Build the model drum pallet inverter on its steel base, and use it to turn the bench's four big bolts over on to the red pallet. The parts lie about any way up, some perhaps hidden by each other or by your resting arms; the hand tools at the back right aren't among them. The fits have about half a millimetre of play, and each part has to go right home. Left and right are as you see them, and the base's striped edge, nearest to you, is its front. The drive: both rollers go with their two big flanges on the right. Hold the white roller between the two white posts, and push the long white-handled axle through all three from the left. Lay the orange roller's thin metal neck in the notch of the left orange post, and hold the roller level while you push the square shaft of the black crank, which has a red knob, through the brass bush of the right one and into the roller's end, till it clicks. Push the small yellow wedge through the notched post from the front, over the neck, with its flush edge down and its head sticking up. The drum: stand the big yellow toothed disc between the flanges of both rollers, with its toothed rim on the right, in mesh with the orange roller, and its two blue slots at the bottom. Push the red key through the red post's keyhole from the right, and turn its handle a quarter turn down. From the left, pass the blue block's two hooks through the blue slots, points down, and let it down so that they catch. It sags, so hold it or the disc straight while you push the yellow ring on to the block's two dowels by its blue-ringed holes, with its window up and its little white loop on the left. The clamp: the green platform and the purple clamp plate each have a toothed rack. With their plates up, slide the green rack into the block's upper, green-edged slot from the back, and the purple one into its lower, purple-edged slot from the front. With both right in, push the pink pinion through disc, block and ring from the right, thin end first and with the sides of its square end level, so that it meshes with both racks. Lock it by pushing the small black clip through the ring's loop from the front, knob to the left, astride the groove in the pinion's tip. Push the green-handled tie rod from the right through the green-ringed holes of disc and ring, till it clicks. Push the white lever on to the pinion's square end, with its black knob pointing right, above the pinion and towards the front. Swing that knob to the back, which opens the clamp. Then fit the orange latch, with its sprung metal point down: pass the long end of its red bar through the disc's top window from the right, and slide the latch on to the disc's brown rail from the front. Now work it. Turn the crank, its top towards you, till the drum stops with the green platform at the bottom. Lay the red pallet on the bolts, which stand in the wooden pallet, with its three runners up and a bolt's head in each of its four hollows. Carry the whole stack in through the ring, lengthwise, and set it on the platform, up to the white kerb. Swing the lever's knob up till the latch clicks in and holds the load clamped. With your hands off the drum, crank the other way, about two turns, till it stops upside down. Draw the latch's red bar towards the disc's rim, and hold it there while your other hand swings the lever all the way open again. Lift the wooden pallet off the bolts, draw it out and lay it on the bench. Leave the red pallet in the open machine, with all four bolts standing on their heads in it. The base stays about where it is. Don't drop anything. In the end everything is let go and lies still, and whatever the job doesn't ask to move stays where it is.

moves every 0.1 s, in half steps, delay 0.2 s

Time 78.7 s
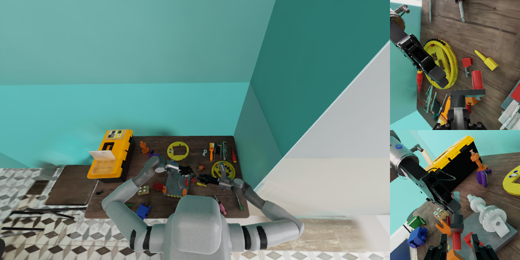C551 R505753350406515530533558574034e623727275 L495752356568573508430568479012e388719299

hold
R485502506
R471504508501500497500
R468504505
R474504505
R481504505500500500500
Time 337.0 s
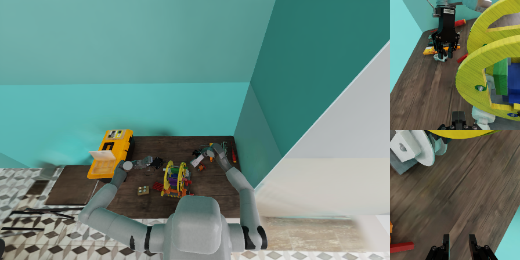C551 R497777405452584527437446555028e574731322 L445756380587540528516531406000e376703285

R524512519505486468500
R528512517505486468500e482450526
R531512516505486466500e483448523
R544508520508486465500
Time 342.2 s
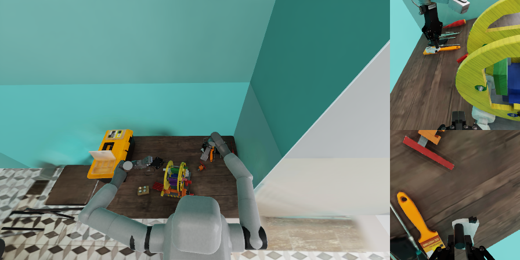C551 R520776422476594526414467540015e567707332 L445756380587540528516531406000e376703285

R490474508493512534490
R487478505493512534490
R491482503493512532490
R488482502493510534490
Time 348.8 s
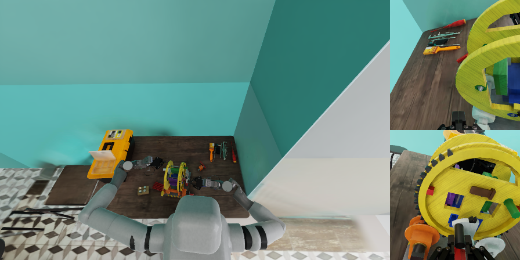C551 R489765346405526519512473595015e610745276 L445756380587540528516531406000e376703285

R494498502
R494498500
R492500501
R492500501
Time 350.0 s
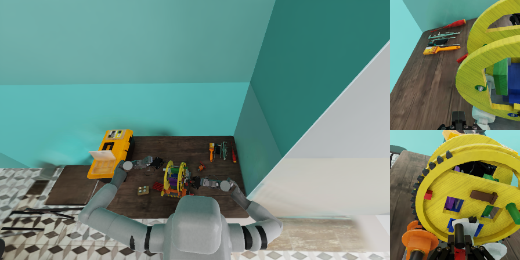C551 R486765346406526519512473595015e608747278 L445756380587540528516531406000e376703285

R492498501
R494498500
R492498501
R492498501
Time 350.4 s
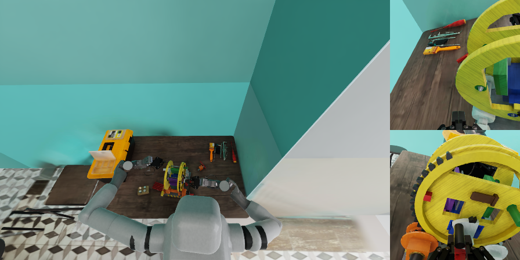C551 R485765346406526520512473595015e607747278 L445756380587540528516531406000e376703285

R492498501
R492498501
R492498501
R494500500
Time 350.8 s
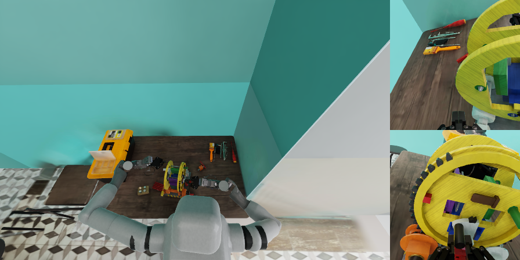C551 R484765346406526519512473595015e606748279 L445756380587540528516531406000e376703285

R494500500
R492498501
R492498501
R500500500
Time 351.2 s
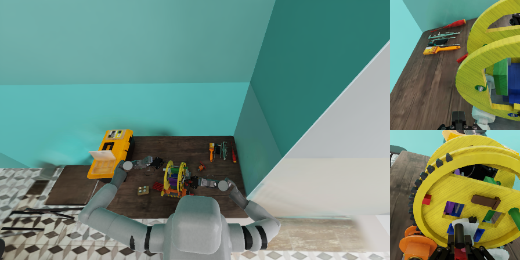C551 R483765347406527520512472595015e606748279 L445756380587540528516531406000e376703285

hold
R500500500
hold
R501496504485500501490
R501494508470500505490
R500492513465500504490
R501494515467500504490
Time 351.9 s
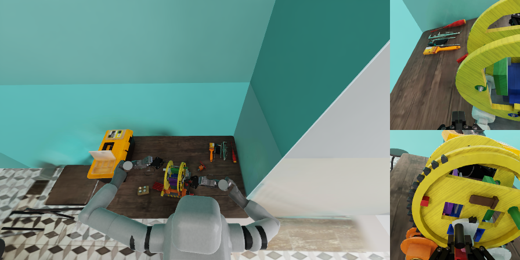C551 R483764347405527517512483598015e605748280 L445756380587540528516531406000e376703285

R501494515467500504490
R501494515465500504490
R501496515465500504490
R501496515465500504490
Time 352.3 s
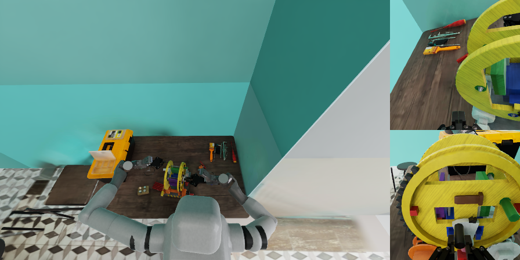C551 R484763350404527510513509599015e602749284 L445756380587540528516531406000e376703285

R501498515465500504490
R501498515465500504490
R501500515465502504490
R501500515466502506490
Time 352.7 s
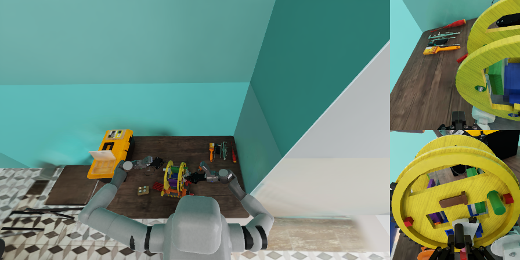C551 R484763352403526503512535593015e599750287 L445756380587540528516531406000e376703285

R501500515466500506490
R501502515465500504490
R501502515465500504490
R501502515465500504490
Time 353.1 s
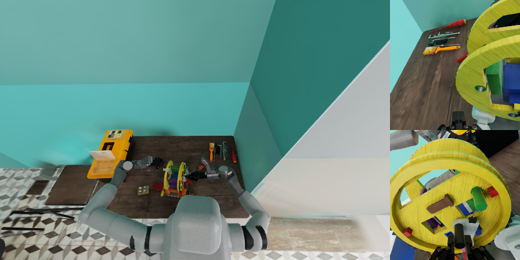C551 R484763355403522497511558581015e595751290 L445756380587540528516531406000e376703285

R501504515465500504490
R500504513465500504490
R500506513465500504490
R500506513466500506490
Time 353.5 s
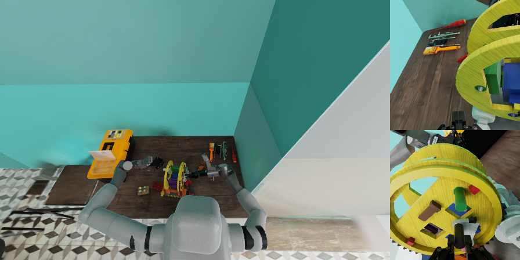C551 R485764357402518492509577563015e591751293 L445756380587540528516531406000e376703285

R500506513466500506490
R500508511463502505490
R500504506479502501490
Re503494508
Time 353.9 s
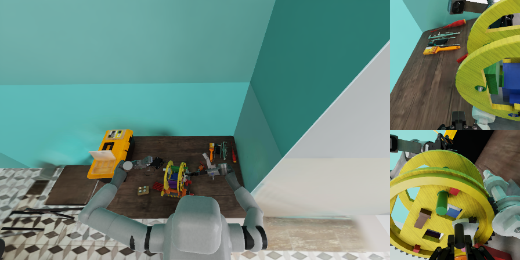C551 R485766359401512488506591541015e588752296 L445756380587540528516531406000e376703285

R500496500508500499490e515488507
R499496498518498498490
R499496498515498499490
hold
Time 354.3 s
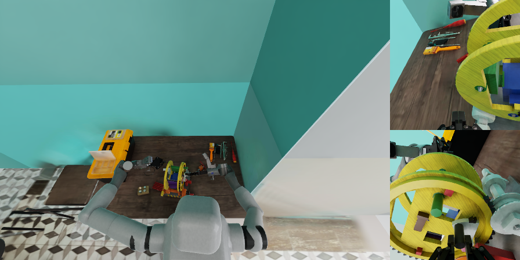C551 R485766359401512489506590544015e588751296 L445756380587540528516531406000e376703285

hold
hold
R500498500502500499516
R500498500502500499516
R500500500500500500513
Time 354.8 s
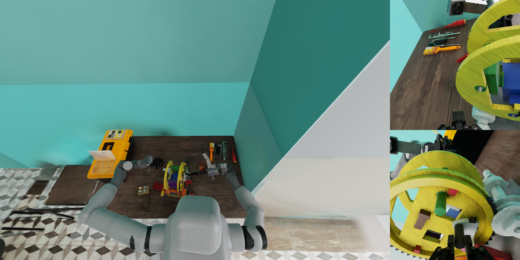C551 R485766359401513489506589546016e589751296 L445756380587540528516531406000e376703285

hold
hold
hold
hold
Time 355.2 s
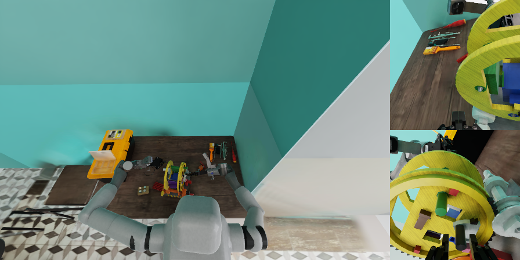C551 R485765359401513489506589546029e590751296 L445756380587540528516531406000e376702285

R514504491 L490480514493492509500
R525506482 L481460528483484519500
R538510475 L502450551484482514540
R545510471 L525462563484482510540
R538510475 L533480550488486509531
R520498486504510492500e538490469 L541486547490486508511
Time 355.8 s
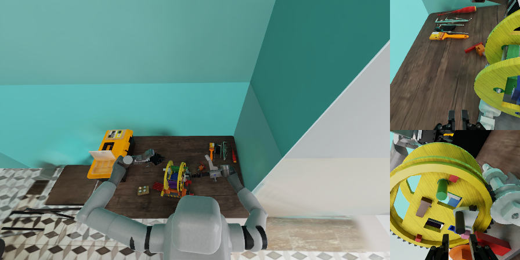C551 R491767354402513488506588546029e594750292 L443752388578554532526519405029e377700287

R509486495505520485500e536494459 L550494550484484510500
R507482491506516487500 L551492539488490507500
R504484488508516486500 L553492534489488510500
R502486489508520482500 L555502535482484515500
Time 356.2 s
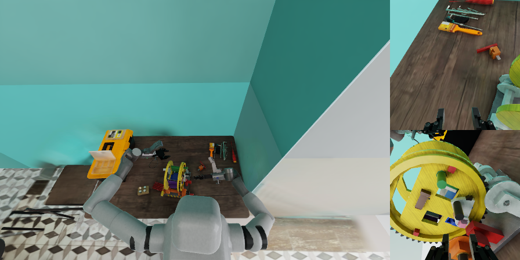C551 R494766353402521499518586547029e600749285 L452751397571561534534512407040e381699296

R500486487506514487500 L557498522489492510500e531506544
R501486487506514487500e521490477 L556502518490490512500e533508543
R505486490508520482500e525488474 L562514513482484515500
R501488485508512486500 L560508506487494511500
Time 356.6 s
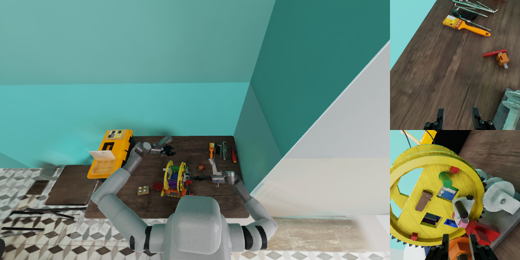C551 R495765352406532514535581548029e603750278 L459752403560572535545506411040e387698305

R505476483504512488500 L556504503490494512500
R515464488505520483500 L556514503483488519500
R510464488507514489500 L558510496488494515500
R517456487500500496500 L554508495492496514500
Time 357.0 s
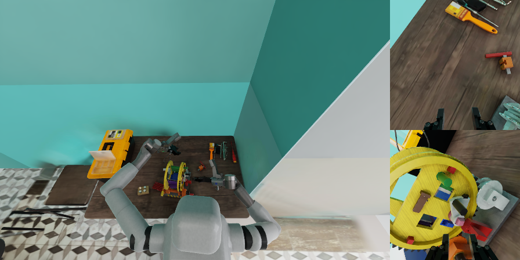C551 R497761350414543527550574545029e606749275 L471756403549582529552500414040e395698313

R529444492493494498500e532464522 L552518490489492517500
R536434500497494499500e540454528 L563518485487494517500
R524462502 L563522481487494517500
R508486504 L563528479487494517500
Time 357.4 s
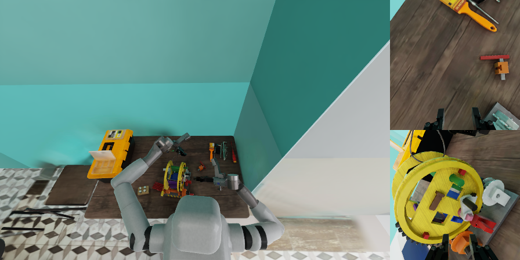C551 R501751348414545523550575544029e609745276 L481760401537589525556500417040e406698322

L565530474489496517500
L557534475492498518500
Re512484504 L549534476492498520500
Re513482506 L549536476492498518500e578462520
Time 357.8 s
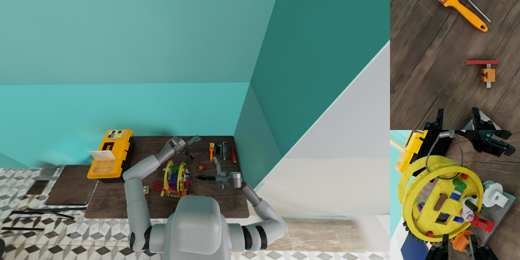C551 R502749348414545524551574545029e612742277 L493765397528594519560498420040e418696328

L547538476495500517500
L542540480500502511500
L540542475498502507500
L528532479498502505500e538490505
